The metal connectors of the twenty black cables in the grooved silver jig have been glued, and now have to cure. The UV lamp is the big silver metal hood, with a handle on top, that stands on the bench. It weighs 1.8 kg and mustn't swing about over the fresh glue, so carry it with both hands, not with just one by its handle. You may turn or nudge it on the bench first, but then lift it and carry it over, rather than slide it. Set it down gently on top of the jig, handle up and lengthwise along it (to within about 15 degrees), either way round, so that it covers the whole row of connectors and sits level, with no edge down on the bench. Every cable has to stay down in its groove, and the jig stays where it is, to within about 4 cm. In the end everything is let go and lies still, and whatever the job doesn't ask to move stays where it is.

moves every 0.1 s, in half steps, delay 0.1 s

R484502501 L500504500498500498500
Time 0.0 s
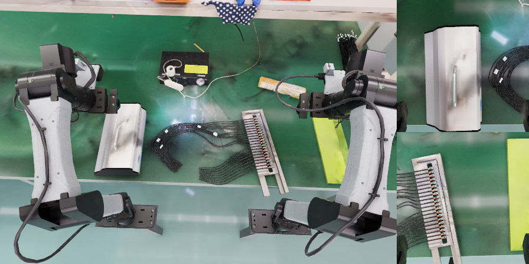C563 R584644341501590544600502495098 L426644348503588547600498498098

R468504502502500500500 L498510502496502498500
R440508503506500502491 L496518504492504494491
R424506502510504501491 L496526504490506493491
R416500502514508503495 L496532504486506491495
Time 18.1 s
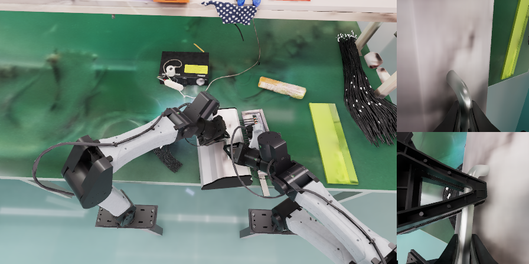C563 R522677326433553553568572513012 L526679337566573515572432512009

R592486537522502495490 L593456549538492498492
R592484539522500495490 L591454552538490496492
R588482540522500495490 L589452552538490496492
R588478544522498495490 L589448556538488496492
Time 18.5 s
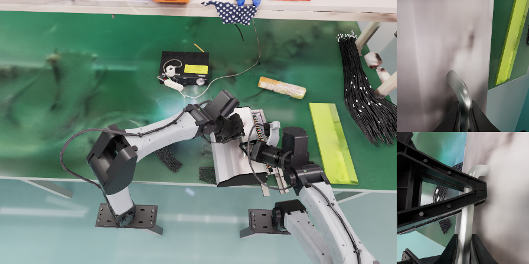C563 R536679329433553552567573512012 L540681340566574514573433512009

R586472546524498495490 L589442558540488494492
R582466546526496495490 L583436558542486494492
R560464539528496495490 L561434551542486494492
R552462535526496495490 L552434547542486496492
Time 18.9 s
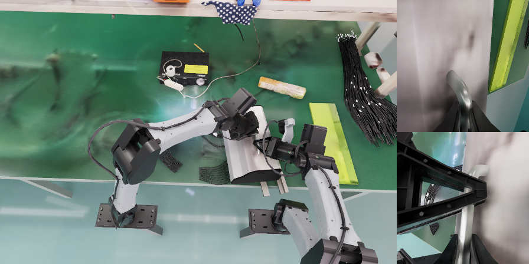C563 R548681332433553552567573511012 L552684344566574513573433513009

R548464534526496495490 L548434548542486496492
R548464538526496495490 L551434550542486494492
R546466536528496495490 L546436548544486494492
R542466536528498493490 L544436548544488494492
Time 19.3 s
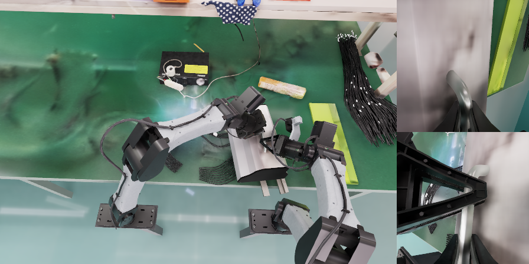C563 R553681334432553551566574512012 L557683345565575513573434514009

R540468534528500493490 L542438546544488492492
R534468534528500491490 L538438546544490492492
R536468534528500491490 L538438546544490490492
R536468536528500493490 L538440546544488492492
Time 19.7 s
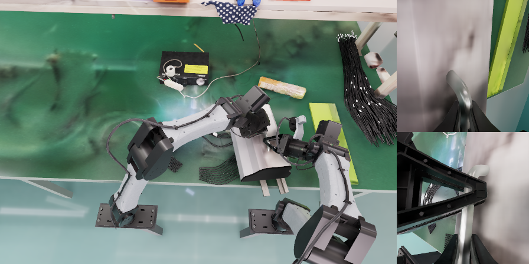C563 R556680334432552551566574512012 L560683346565575514574434514009

R534468532526498493490 L538440546542488492492
R532470532526498493490 L536440544542488492492
R530470533526500493490 L534440544542488492492
R528472531526500491490 L532442542544490490492
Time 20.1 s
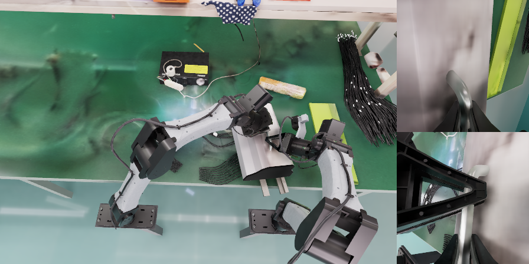C563 R558680335431552550565575513012 L562683346564576514574434515009

R526472531528500491490 L530442543544490490492
R526472531526500491490 L530442543544490490492
R526472531526500491490 L530442543544490490492
R524472531526500491490 L528442543544490490492
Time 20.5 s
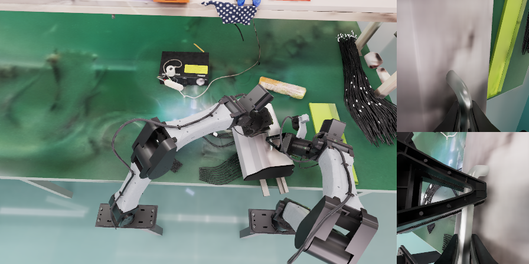C563 R558680335431552550565574513012 L562683346564576514574435515009

R522470531526502493490 L526442543542490490492
R522470531524502493490 L524444543540490490492
R517470527522502495490 L522444541538492490492
R513472523518500499490 L516450535532492490492
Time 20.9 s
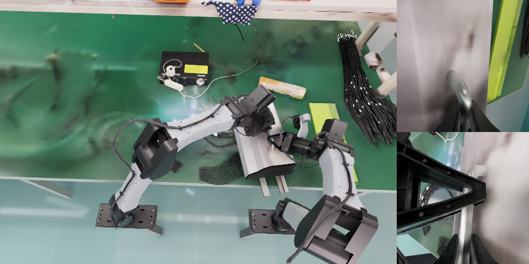C563 R560680337433552553568572517012 L564682348564574519574433511009

R509478516514500501490 L511458529526492493492
R504484510508500502490 L507464524520492495492
R502486508506500504490 L505468520518492495492
R502486508506500504490 L505468520518494495492
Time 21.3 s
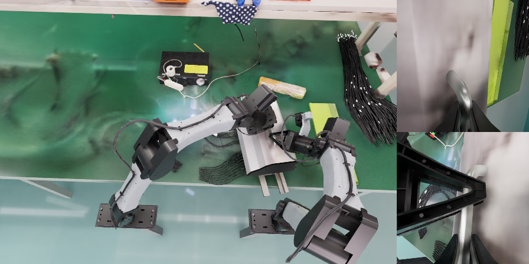C563 R561679338434551555569569519012 L565680350565572523573432508009

R502486508506500504490 L505468520516494495492
R502486508506500504490 L505468520516494495492
R502486508506500504490 L505468520516494495492
R502486508506500504490 L505468520516494495492
R502486508506500504490 L505468520516494495492
R502486508506500504490 L505468520516494495492
R502486508506500504490 L505468520516494495492
R502486508506500504490 L505468520516494495492
R503492514508500502490 L505474526518494493492
R503498518510500500490 L505478530520494491492
R503504524512500497490 L506484534521494489492
R503512526514500497490 L506492538523494489492
R499518524510500500490 L504500534519494489492
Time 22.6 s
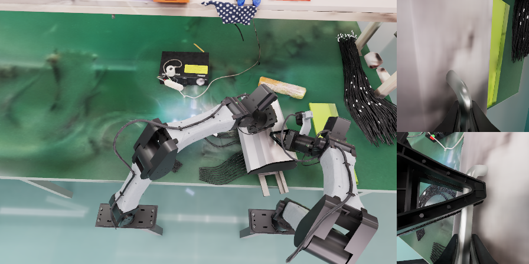C563 R562679340435551556571567521012 L566680351566570525571430506009

R497522518508500502490 L499506530518494491492
R497522512506500502490 L499508524514494493492
R497520510 L501506520514494493492
R496518506502500502490 L501508516510496494492
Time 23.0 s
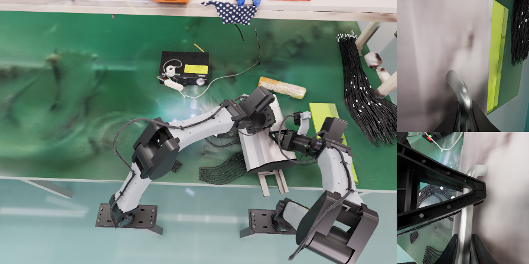C563 R562682341435550557572566523012 L566683353567569527571429505009

R498518504 L499512512506496496492
R498514504 L501508512506496496492
R498516502500500502490 L498512508504498496492
R498516500 L498516504502498496492
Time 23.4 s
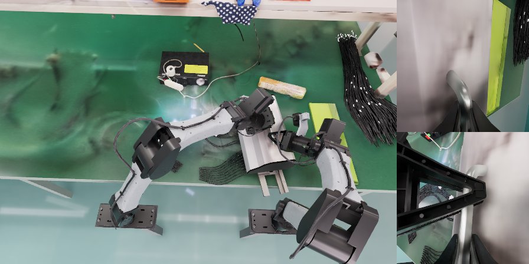C563 R562683341435551557572566523012 L566684353567569527571429505009

R496516498498500500490 L498518502500500496492
R496514498 L498516502
R496512498 L498518502500500496492
R496512498498500500490 L496520498498500498492
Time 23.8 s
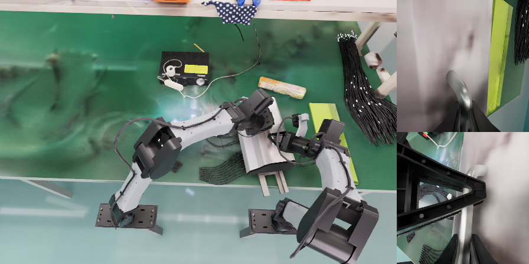C563 R562685341436552556572566521012 L566686352567569526570429506009

R496514496 L496522496496500498492
R496512498 L496520498
R496512498 L496520498
R496510498 L496520498
R496512498 L496520498
R496510498 L496520498
R496510498 L496520498
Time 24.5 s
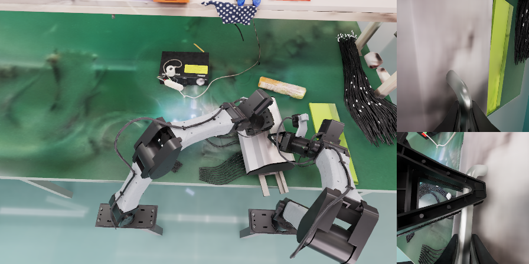C563 R562685341436552556572566521012 L566686352568569526570429506009

R496510498 L496520498
R494510496 L494518498
R494508496 L494518498
R492508496 L494518496
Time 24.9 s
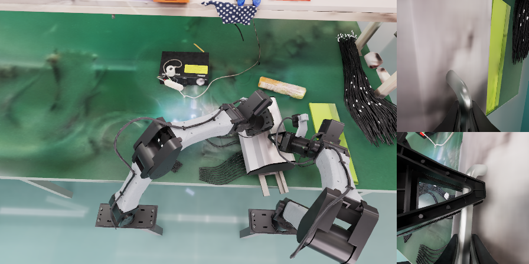C563 R562685341437553556573565521012 L566686352569567526569428505009

R492508496 L494516496
R492508496 L492516498496500504492
R492506496 L492516498496498504492
R492506496 L492516496496498504492
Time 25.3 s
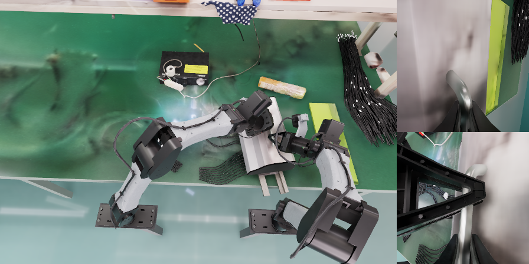C563 R562686341437553556574564521012 L566686352570567526568427505009

R492506496 L494514496496500504492
R492506496 L492514498494500506492
R492506496 L492516498494500506492
R492506496 L494514498494498506492
R492506496 L494514496496500506492
R492506496 L494514498496500506492
R492506496 L494514498496500504492
R492506496 L494514498496500504492
R492506496 L494514498496500504492
R492506496 L494512496496500504492
R492506496 L494512498496500504492
R492506496 L494512498496500504492
R492506496 L494512498496500504492
R492506496 L494512498496498504492
R496504498500500502507 L498506498498500502507
R500500500 L500500500500500500500
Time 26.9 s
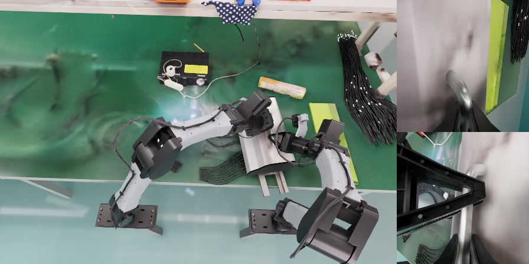C563 R562686341437554556574564521012 L566686352570566526568427505009

R500500500500500500514 L500500500500500500514
L500496504
R492494496502498506507 L497494516506490502511
R475504477493494514500 L489498525506484506500
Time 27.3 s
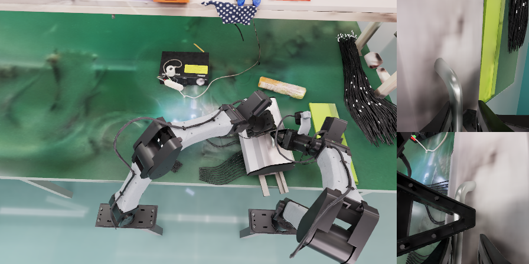C563 R566685343443556560578559520024 L568686349573566519566425503023

R478496465493492516505 L479488519506484506507
R486488455493492516506 L469478518506484506506
R497474440491492516508 L451464512508484506507
R498468428491488518505 L435454513510482505505
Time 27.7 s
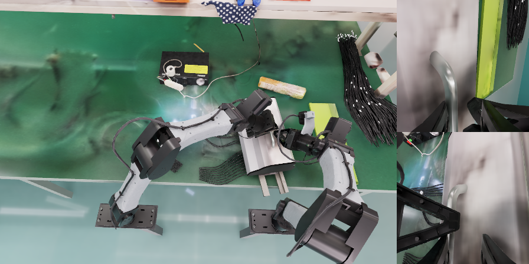C563 R570683343446556562580557519030 L567684347574566516566425503031

R498442420489486521512 L425424514510480505513
R492420416487482525510 L419408516510478507511
R471440431487482529506 L433446525506478510506
R447474445486482533500 L448486537507476514500
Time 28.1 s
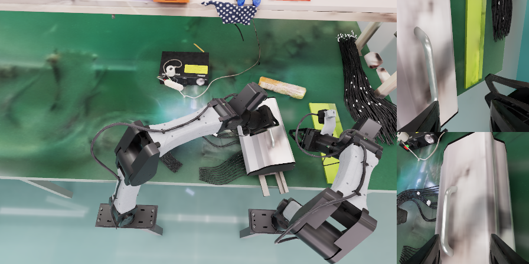C563 R580671338451558565584551518042 L561668342577562516563422500044

R431506451484484537500 L464520544505476514500
R436508461486486535500 L470534546505476516500
R442506469490488533500 L472530545507476514500
R447504475490490533500 L474528547507476514500
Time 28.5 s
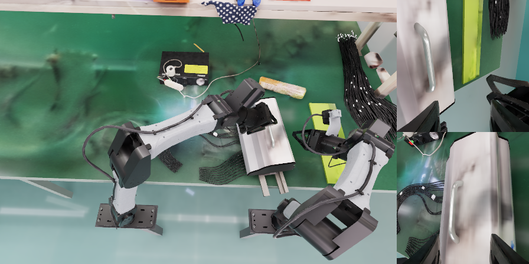C563 R580670335448559562583552520043 L558665341576563515564423500044

R453504476490492531500 L476526545507476512500
R461502480491496524500 L480524539507478512500
R473500485493498518500 L486522531506482510500
R482498491495498510500 L489522523504486508500
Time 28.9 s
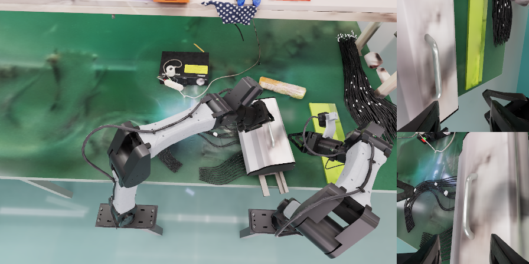C563 R575670332440555558577561521043 L556666345574564520565424502044

R492496494496500506500 L493520516502490506500
R498498496 L497516510502494504500
L500510506
L502506502
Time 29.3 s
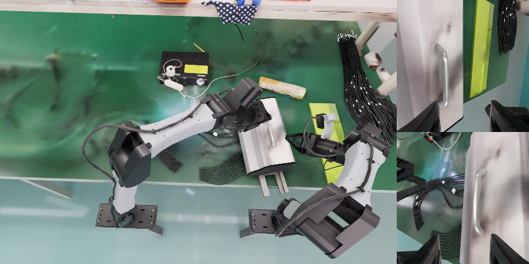C563 R573670331437553557574565521043 L555668347571566525567426504044

R504500502 L504502500
R504500502 L504500500
R504500502 L504498500
R504500502
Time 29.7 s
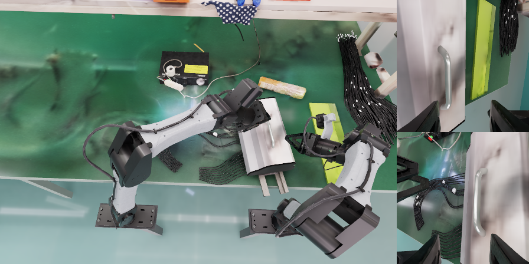C563 R573670331437553557573565521043 L555668347570566525568426504044

R504500502
hold
hold
hold
hold
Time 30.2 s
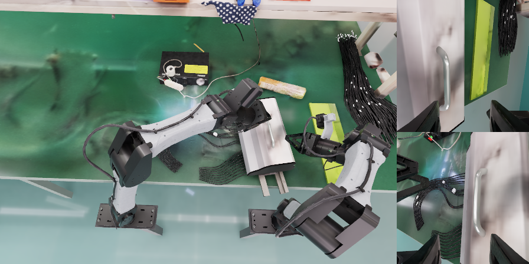C563 R573670331437553557574565521043 L555668348571566525567426504044

hold
hold
hold
hold
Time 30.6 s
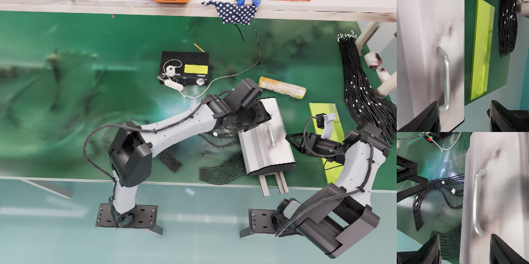C563 R573670331437553557574564521043 L555668348571566525567426504044

hold
hold
hold
hold
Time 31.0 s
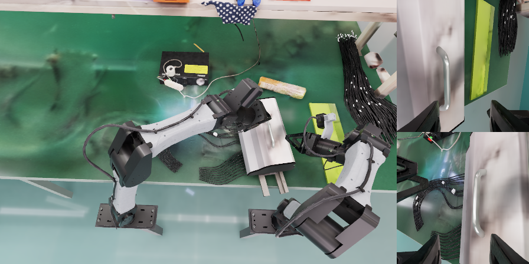C563 R573670331438553557574564521043 L555668348571566525567426504044

done
